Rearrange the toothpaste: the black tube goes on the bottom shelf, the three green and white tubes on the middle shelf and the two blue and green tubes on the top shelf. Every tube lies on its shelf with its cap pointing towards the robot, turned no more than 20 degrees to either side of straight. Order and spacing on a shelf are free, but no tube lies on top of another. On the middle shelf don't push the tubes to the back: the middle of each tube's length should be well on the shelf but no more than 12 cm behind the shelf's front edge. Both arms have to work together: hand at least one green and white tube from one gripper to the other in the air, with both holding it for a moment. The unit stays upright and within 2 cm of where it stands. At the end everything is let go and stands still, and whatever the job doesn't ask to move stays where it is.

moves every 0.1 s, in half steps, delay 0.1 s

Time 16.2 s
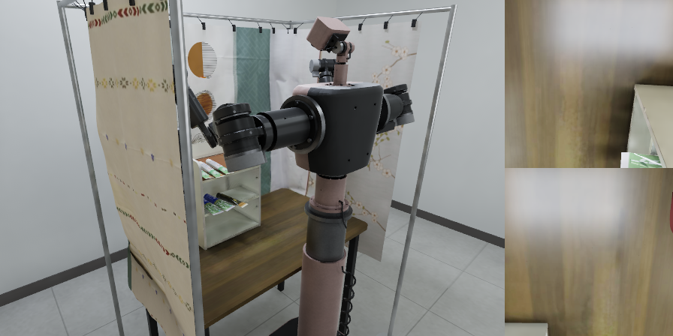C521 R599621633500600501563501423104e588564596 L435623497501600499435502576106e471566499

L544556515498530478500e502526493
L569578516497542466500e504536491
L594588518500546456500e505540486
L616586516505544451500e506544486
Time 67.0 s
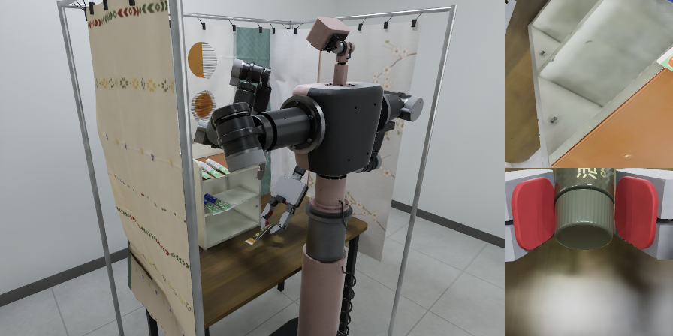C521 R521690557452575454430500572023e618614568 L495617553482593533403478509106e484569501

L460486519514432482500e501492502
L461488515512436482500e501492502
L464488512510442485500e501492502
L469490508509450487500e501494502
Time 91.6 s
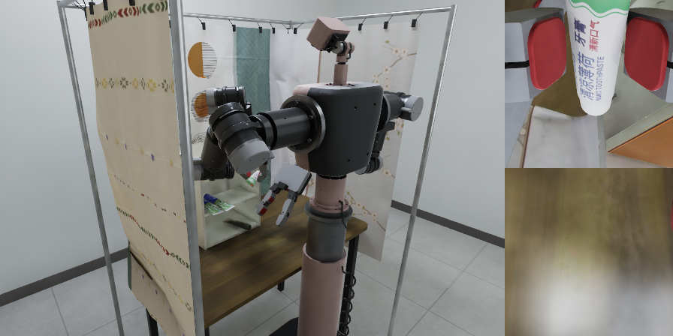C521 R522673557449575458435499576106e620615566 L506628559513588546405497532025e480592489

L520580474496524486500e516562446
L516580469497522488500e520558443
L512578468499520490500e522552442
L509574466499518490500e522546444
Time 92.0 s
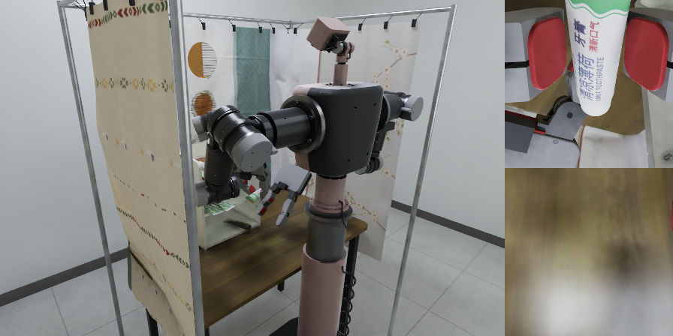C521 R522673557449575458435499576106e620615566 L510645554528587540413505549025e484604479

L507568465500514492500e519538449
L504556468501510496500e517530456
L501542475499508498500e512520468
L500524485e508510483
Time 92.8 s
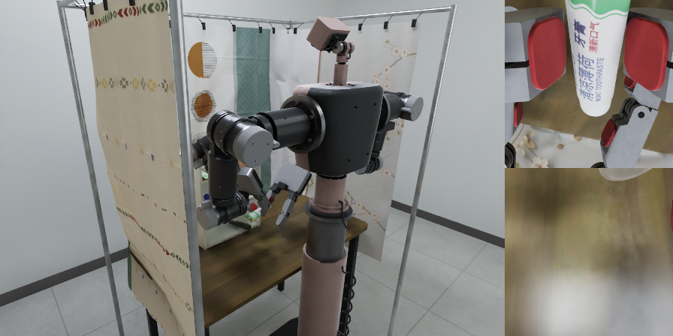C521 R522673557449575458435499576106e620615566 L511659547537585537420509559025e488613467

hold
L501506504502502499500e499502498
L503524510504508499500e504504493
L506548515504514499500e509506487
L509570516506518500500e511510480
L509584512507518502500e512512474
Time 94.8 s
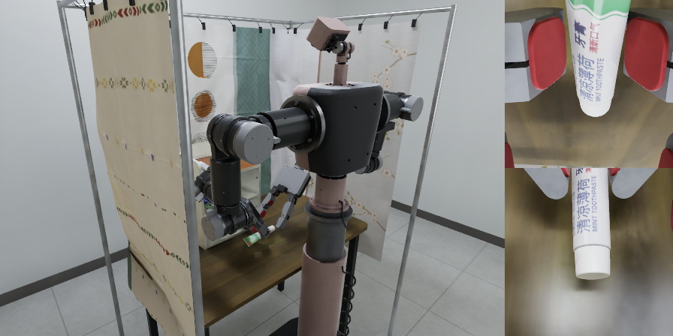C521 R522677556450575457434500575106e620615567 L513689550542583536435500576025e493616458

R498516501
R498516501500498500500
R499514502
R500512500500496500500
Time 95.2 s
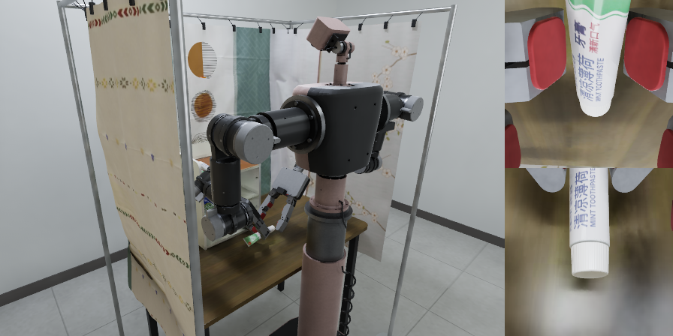C521 R521680556451575456433500574106e619615567 L513689550542583536435500576025e493616458

R500508500
R499508502
R500510500
R500510500
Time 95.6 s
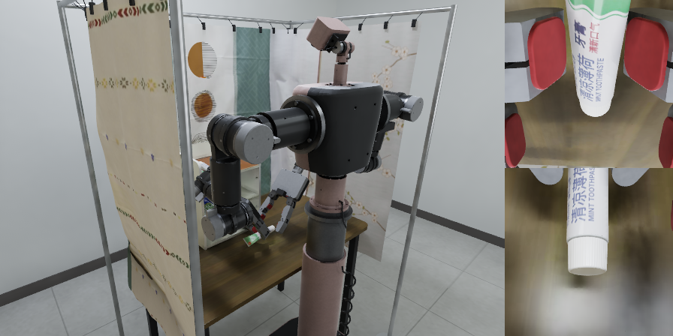C521 R521682557451575455432499573106e619614568 L513689550542583536435500576025e493616458

R500508500
R500508500
R500508500
R500506500
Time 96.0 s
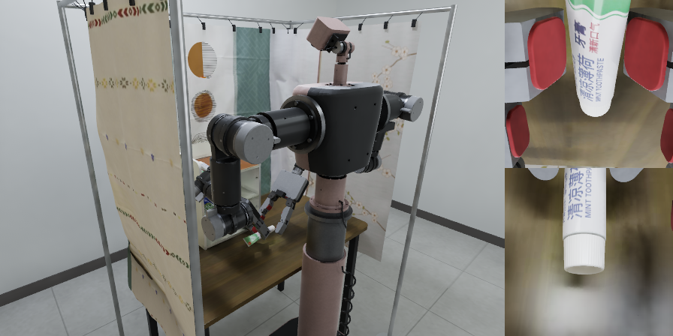C521 R520683557451575455432499573106e619614568 L513689550542583536435500576025e493616458

R500504500
R500504500
R501506502
R500506500
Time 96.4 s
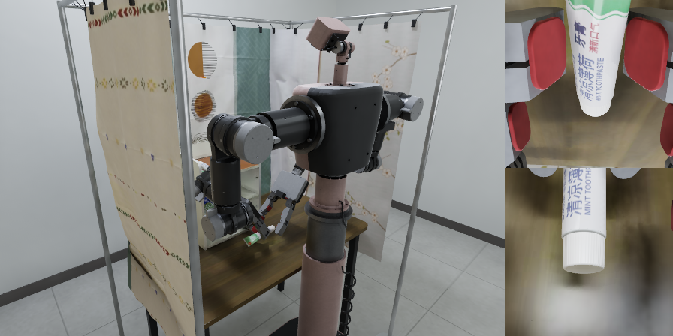C521 R520684557451575455432499573106e619614568 L513689550542583536435500576025e493616458

R500504500
R500504500
R500506500
R502506499
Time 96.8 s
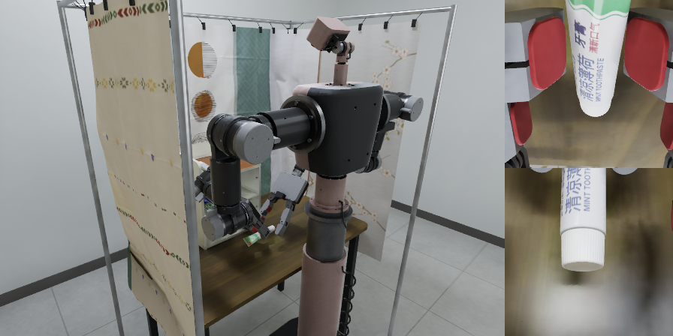C521 R520685557451575455432499573106e619614568 L513689550542583536435500576025e493616458

R502504499
R500504500
R500506500
hold
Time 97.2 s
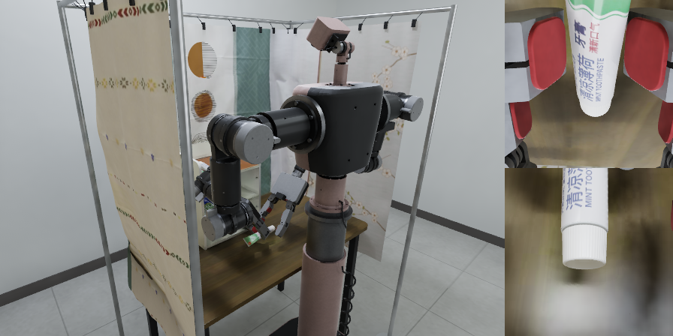C521 R520686557451575455432499573106e619615568 L513689550542583536435500576025e493616458

hold
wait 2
R500504500
R500506500
R500506500
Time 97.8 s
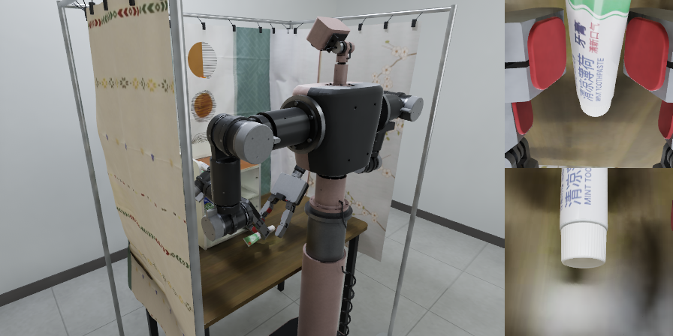C521 R520687557451575455432499573106e619615568 L513689550542583536435500576025e493616458

R501506502
R501504502
R500504500498498501460
R500504500498498501460
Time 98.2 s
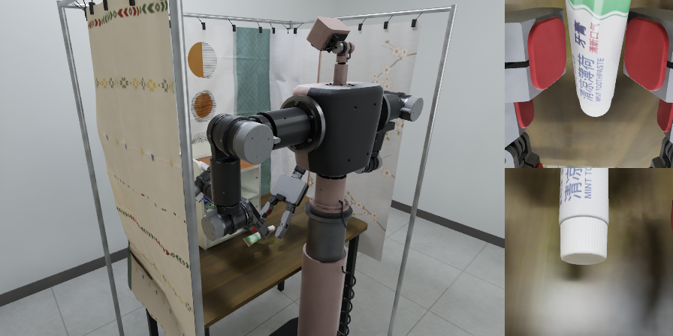C521 R521689557452575455431500573081e619615568 L513689550542583536435500576025e493616458

R501506502500500500464
R500504500500502500460
R500504500
R500504500
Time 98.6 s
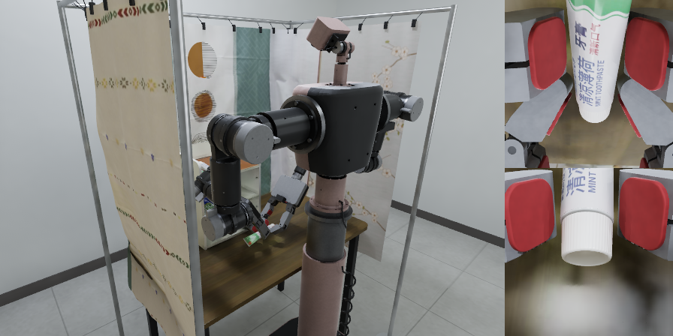C521 R521689557451575455431500573024e619615568 L514688551542583537435500576025e493616458

R500504500501500502495
hold
R502500499500500500505
hold
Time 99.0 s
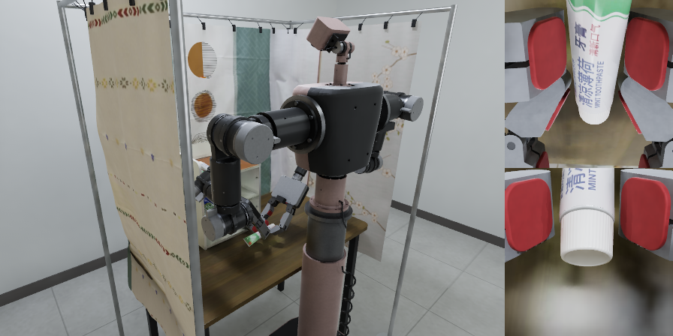C521 R521690557451574455432499573022e620615568 L514688551542583537435500576025e493616458

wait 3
R500502500
R498502501
R498502499
R499504496
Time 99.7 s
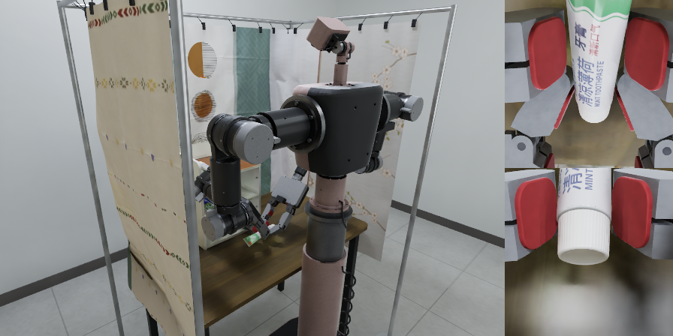C521 R521690557451574455432499573023e620615568 L514688550542583537435500576025e493616458

R498504499
hold
hold
hold
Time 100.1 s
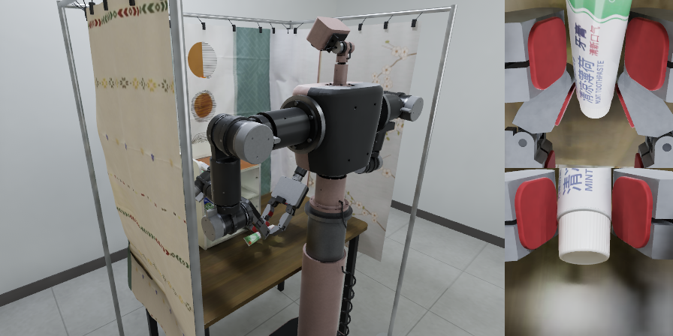C521 R521691557451575455432499573023e620615568 L514688550542583536435500576025e493616458

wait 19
L498496499
L497492497
L495490495500500500540
L492486494500500500540
L488480493500500500540
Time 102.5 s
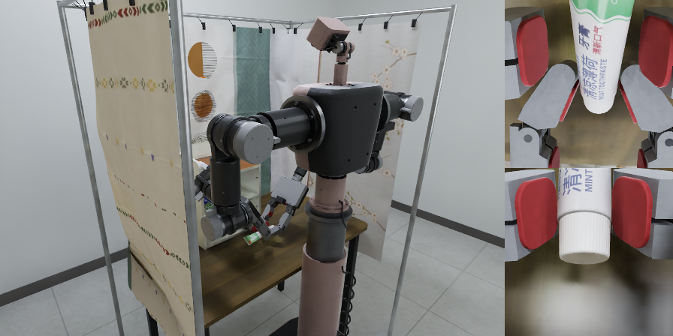C521 R520691557451575455432499573023e620615568 L513687549543583536435500576057e492617458

L487478491500500500540
L490484494500500500527
L490484494500500500508
L487478491
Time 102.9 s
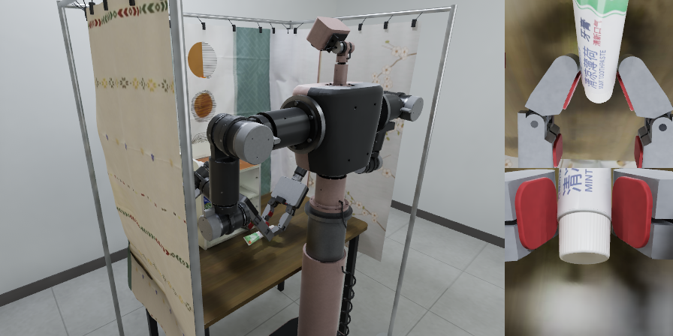C521 R520691557451575455432499573023e620615568 L511683547543583536436500577105e490617458

L488482493
L488482493
L489478491
L490482494
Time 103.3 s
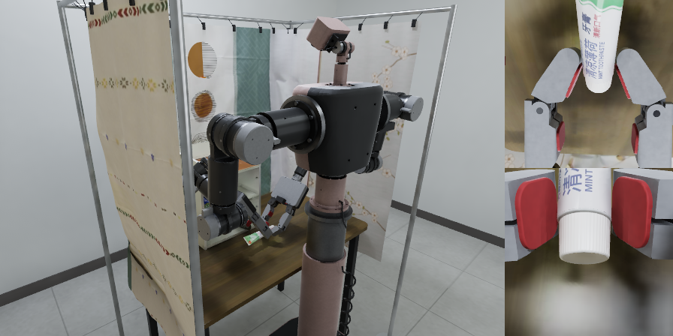C521 R520691557451575455432499573023e620615568 L509679545543583536436500577106e489616458

L493492498
hold
hold
hold
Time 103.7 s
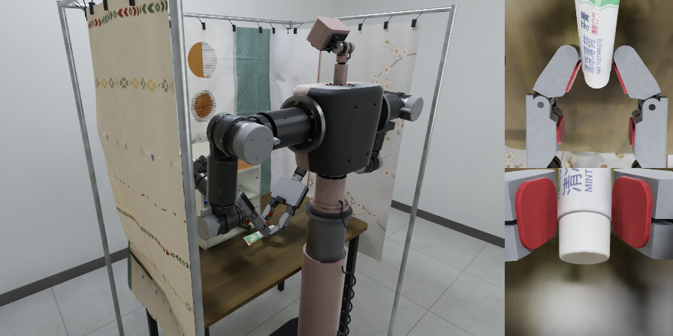C521 R520691557451575455432499573023e619615568 L508677545543583536436500577106e488616458

hold
R500496500e497498503
R499486498501498498500e495496505
R499472498503498495500e490494509
R501460498504498493500e490494509
R503452497508500492500e488492509
R506444500512500491500e487492512
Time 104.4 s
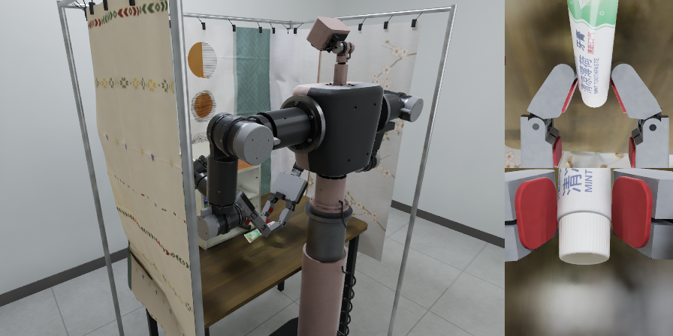C521 R521685556455578456431501573023e618614570 L508677545543583536436500577106e488616458

R511438503514502490500e485490514
R515436510516506489500e483488515
R520436513518510489500e483486515
R522436519520514490500e483486515
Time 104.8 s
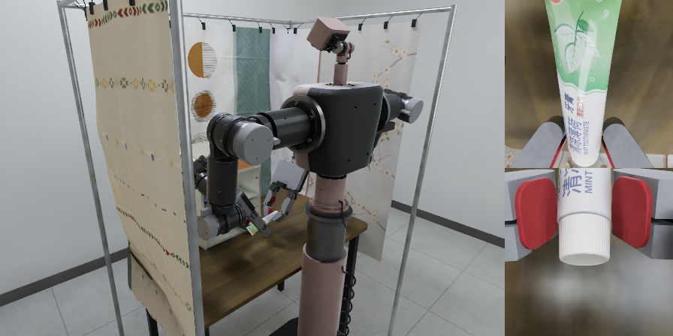C521 R525672557461586466434500576023e615611572 L508677545543583536436500577106e488616458

R525436522521518494500e484486517
R526438526522522496500e486486516
R526442528520522499500e485486514
R526446526517522502500e487486514
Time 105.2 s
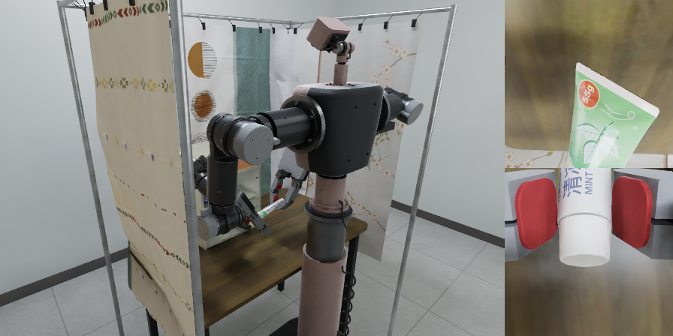C521 R531659562462591485446491584023e612608576 L508677545543583536436500577106e488616458

R523452525516522504500e489488513
R520458521514520505500e491490511
R517464518510516506500e492490510
R512474513506512507500e496494507
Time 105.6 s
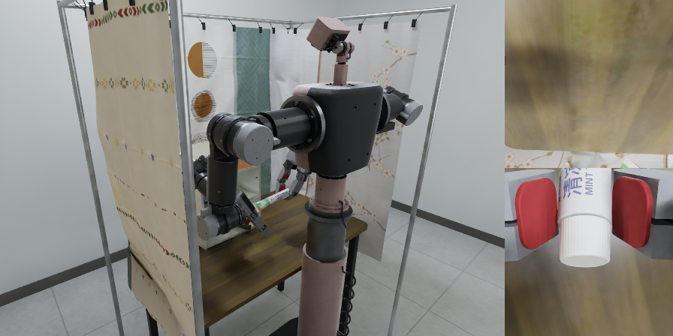C521 R536650567459591501461481590023e609606578 L508677545543583536436500577106e488616458

R506486509503508503500e499498504
R503496503e498498501
hold
hold
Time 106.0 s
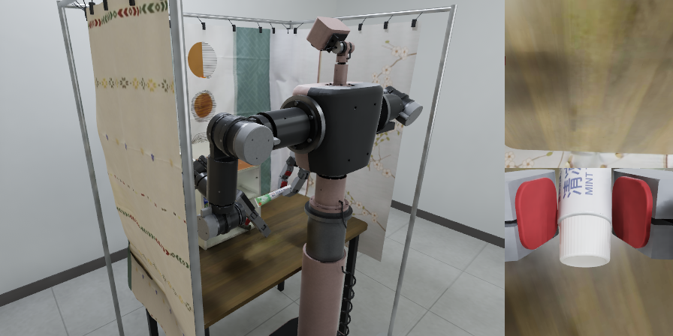C521 R537647569457590505465479591023e608605579 L508677545543583536436500576106e488616458

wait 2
R498500499e500500500
R494500500498506501500e498498501
R488500501496514501500e498498499
R480500503495520504500e496498499
R474502503493526504500e496496499
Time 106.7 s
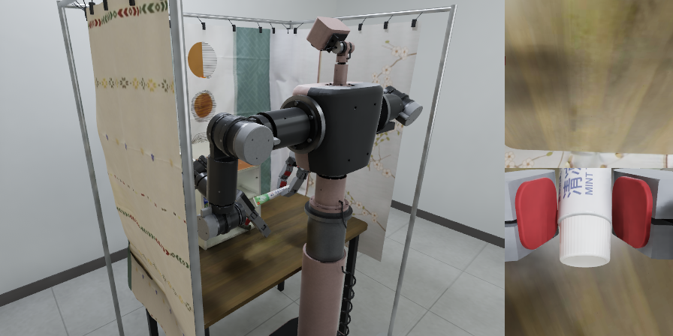C521 R536647569457590506472481594023e608605579 L508677545543583536436500576106e488616458

R471504506491530505500e493496498
R467504507489534507500e493494498
R463504508489536507500e491494498
R461504509491538506500e489490497
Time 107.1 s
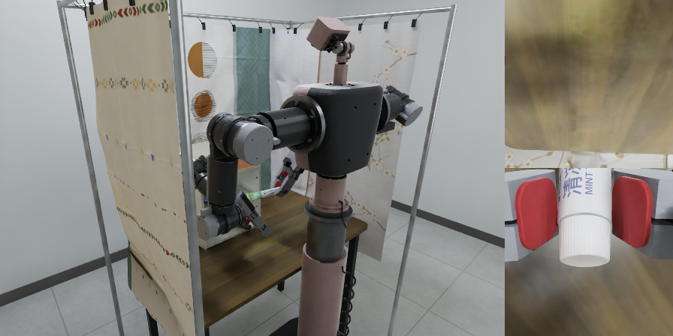C521 R529648570455589510497487599023e607604578 L508677545543583536436500576106e488616458

R459504511490540509500e489490497
R458504512491540511500e491492498
R458504514491540513500e491492498
R456504514492538515500e491492498
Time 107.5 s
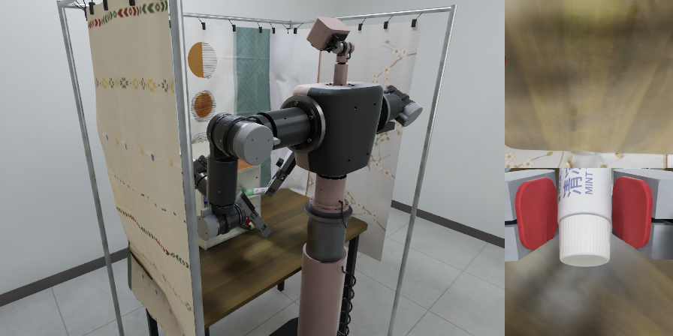C521 R520649573453586518528496596023e605602578 L508677545543583536436500576106e488616458

R459504515492538515500e491492496
R461500515494536514500e489490497
R462498514494532514500e489490497
R464498514494528514500e493492498
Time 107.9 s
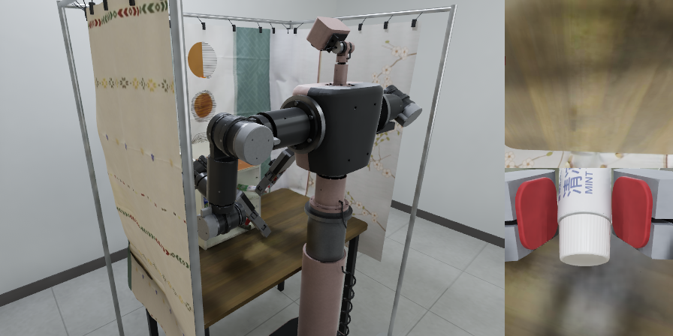C521 R512649576450582526554506584023e603601577 L508677545543583536436500576106e488616458

R468498513495524514500e494494500
R474498511497520513500e496494501
R480498510497516511500e498496501
R485498506498512509500e498498499
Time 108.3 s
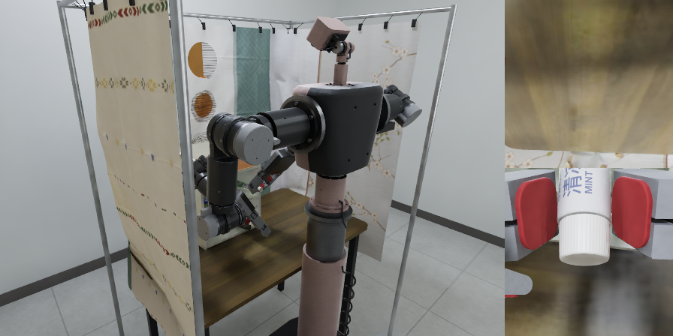C521 R506649579447578533567515573023e601599577 L508677545543583536436500576106e488616458

R490498503499506504500e498498499
Re498498501
hold
hold
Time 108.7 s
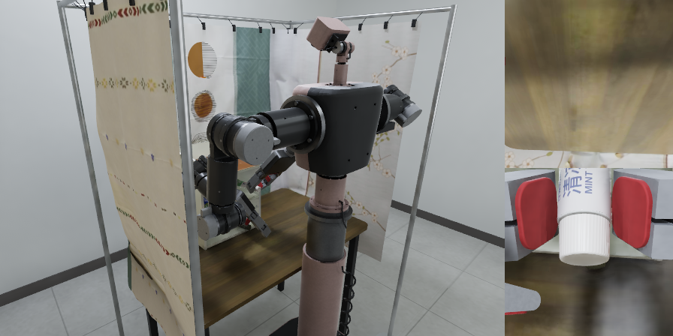C521 R504649580446577534569518570023e601599577 L508677545543583536436500576106e488616458

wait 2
R493510506500510500500 L496496499496490501500
R489518511500520500500 L491492496495480504500
R488516508500518500500 L491492496495482504500
R488516503500512500500 L490492492492478502500
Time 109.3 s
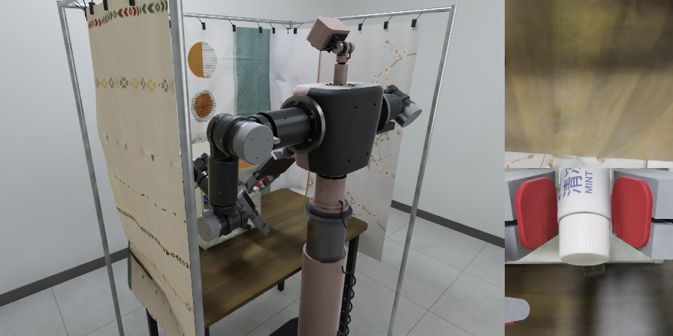C521 R502651582449576539575518563023e599598574 L506676545538585537429501570106e489617457

R489518505500508500500 L486488494493472504500
R491518506 L486488494493472504500
R493518506 L486488494491472505500
R497516503 L486488494491470505500
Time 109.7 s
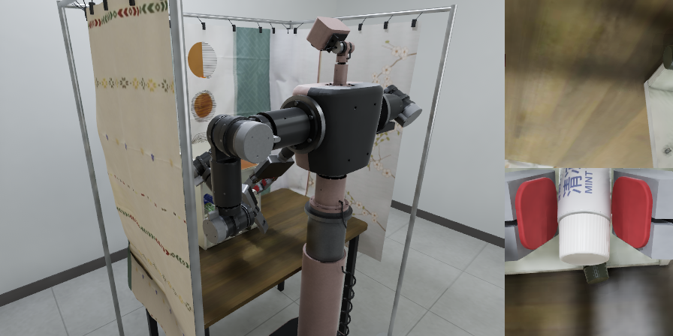C521 R500654582450576541578518560023e598597571 L502674543528588539416503554106e494617457

R501512502e499496511 L486486495493470504500
R501510502e499496513 L486488494492470502500e509496504
R501508502 L486488494492472502500e504496507
R500504500 L484488494491472505500
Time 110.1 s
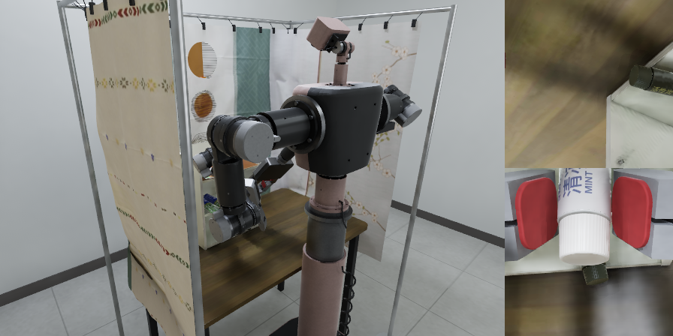C521 R500656583451576542578518560023e598597572 L499672541517591538406504533106e499616458

L486486495491470505500
R500500500500500500519 L488484495493472504500
R500498500500500500519 L488486495493472504500e501490518
R501494502500500500506 L484486496493470504500e495490520
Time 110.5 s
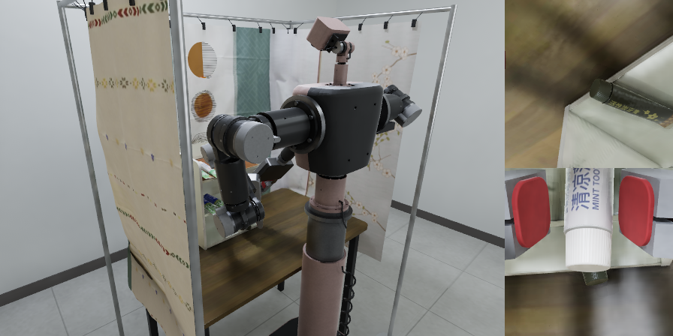C521 R500657583451576542578518560038e598597572 L496669540506594534401503511106e502614462

R500492500 L482484497493472506500
R503486497 L484480500497474503500
R507480494 L484478502501474502500
R505482495e492488510 L488486501501482502500
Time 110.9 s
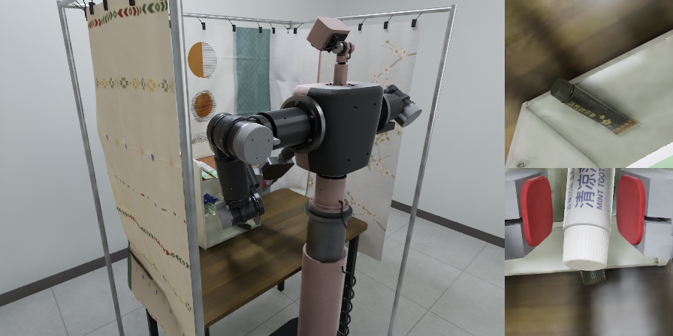C521 R501655583451576542578518559041e598597572 L492666539496595531401500489106e502612466

R505484495e492488510 L490484503502484501500e483498507
R505482496 L485480504504480501500e479498508
R505484495 L481480505503482503500
R507486494 L485480504503480503500
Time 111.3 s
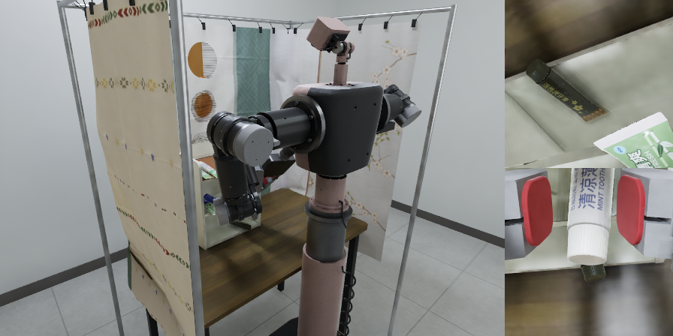C521 R502651582451576542579518559041e596595573 L489662539491594532403499475106e501611468

R508486492498498499500 L485478504505480503500
R508486492 L485480504505482503500e484496511
R508486492 L485482504504482501500e478494512
R510488491498498501500 L483480505505482503500
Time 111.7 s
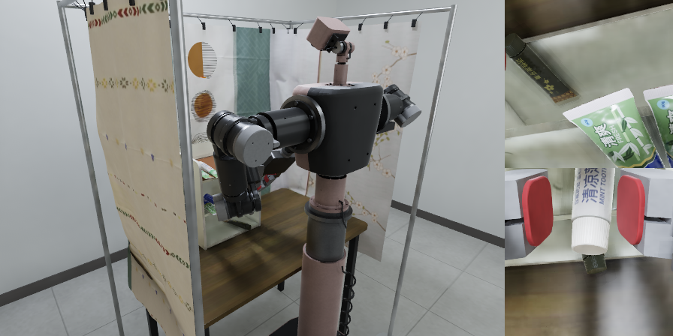C521 R503649580451577541578518560041e596594574 L486658540485593533408499460106e501610470

R508490492e498494515 L486482504502482501500
R507494496498498499500e495492514 L491486505502488501500
R505492496 L491488505502490501500e478494510
R505492495 L490488503502488501500e474494511
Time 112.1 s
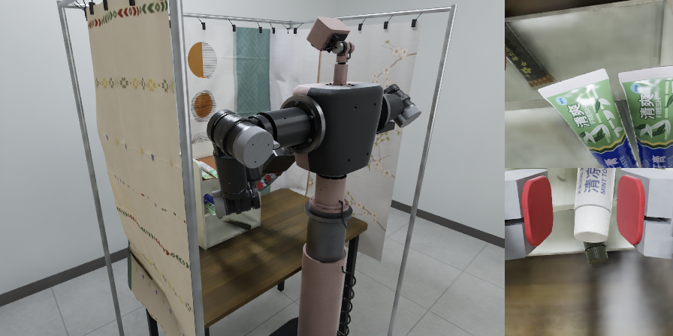C521 R505647578451578539577519561041e595593575 L483655541480592533413499450106e500609472

R507494494498498501500 L488488501502490501500
R505494495 L492488502502490501500
R505496496 L492490502502490501500
R505496496498500499500 L495492504502492501500e482494509
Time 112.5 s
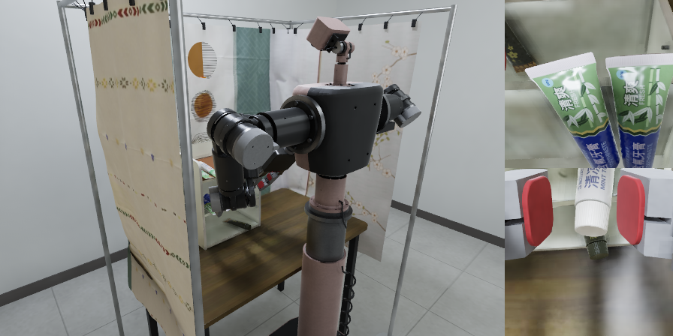C521 R506646577450578537577520561041e595593576 L481652541476592532418499443106e497607474

R503496497e497492511 L496496501e475494509
R500496500500500500540e497492511 L494494502501498502500
R499498502500500500540 L494494502500496500500
R501500502500500500540 L496494501500494500500
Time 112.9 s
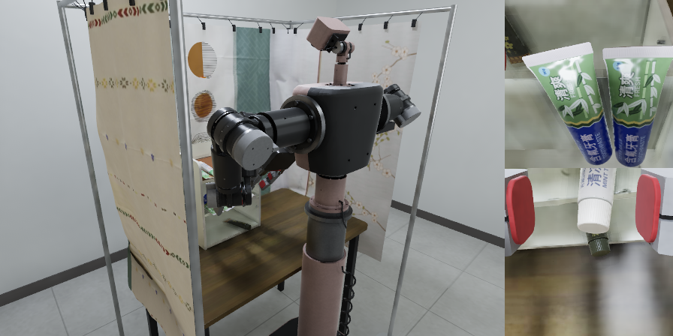C521 R506645577450579536577520561072e595592577 L480651541475591532420499440106e495606476

R500500500500500500526 L496494501502494501500
R500498500500500500510 L496496501502496501500e479494506
L496496501500496500500e475492509
L492494502501496502500
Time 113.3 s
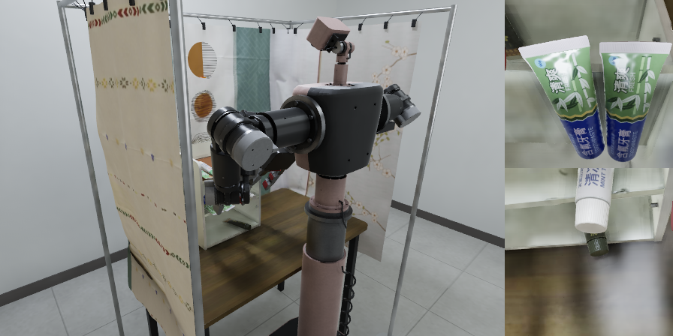C521 R507645577450579537577520561106e595592577 L480650542473591532423500436106e493606477

L496496501
L498496501500496500500
L498496501
Re497492511 L498496501500496500500e481494507
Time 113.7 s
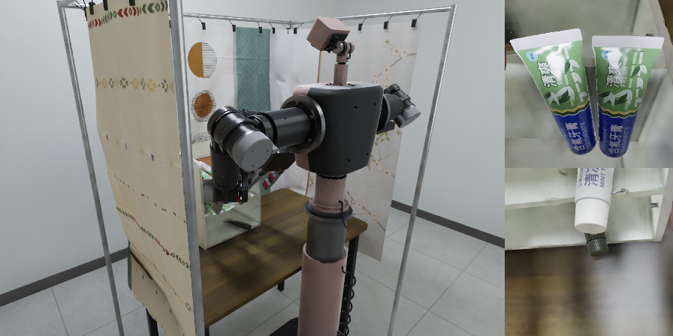C521 R507645577450579537577520561106e595592577 L478649542472591532425499434106e492605478

Re497490511 L496496501e479494506
R501498502 L494496502501498502500
L496496501502496501500
hold
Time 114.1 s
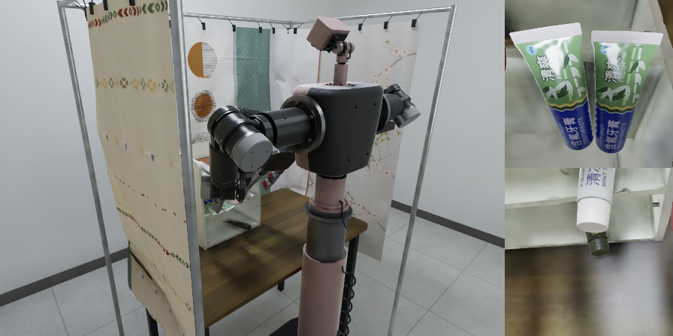C521 R507644577450579536577520561106e594591578 L478648542471590531426500432106e490604479

R500498500
R500496500 Le483494505
Le479494506
hold
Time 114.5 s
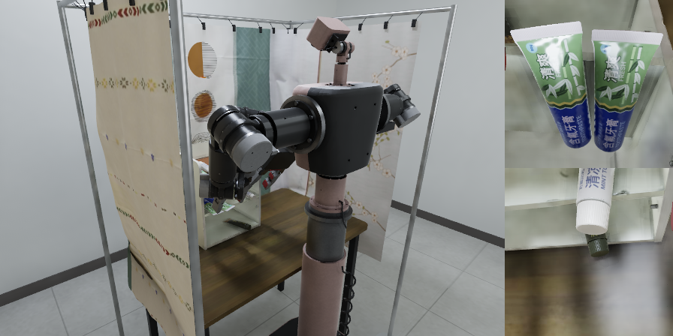C521 R507644577450579537577520561106e594591578 L478648542471590532427500432106e489603479

hold
hold
hold
hold
hold
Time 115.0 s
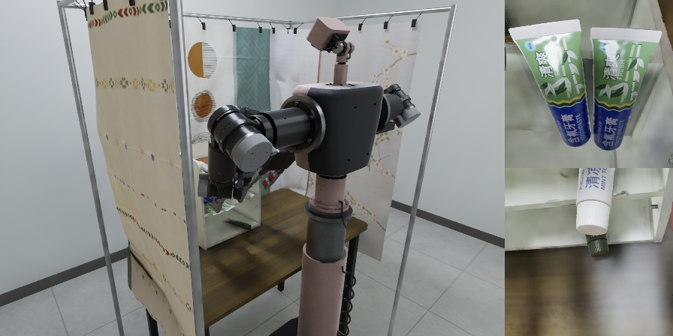C521 R507644577450579537577520561106e594591578 L478648542471590532427500432106e488603480

hold
hold
R501502498499498498500e500502500
R507512494494496493500e504504499
R513524486489494489500e505510496
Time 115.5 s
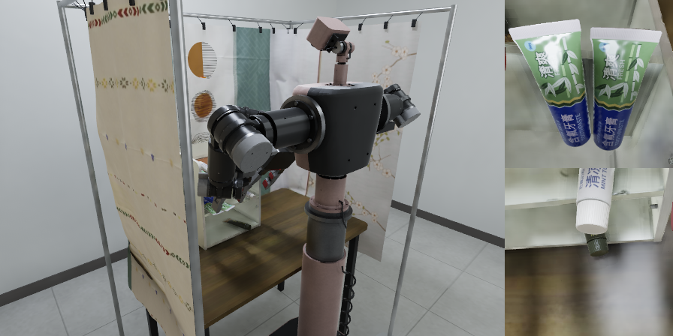C521 R507644577451580535576520562106e594591578 L478648542471590532427500432106e488603480

R519534480483490484500e509514494
R522538475479486483500e511518493
R524540473474486482500e513520494
R523538471471484483500e512520492
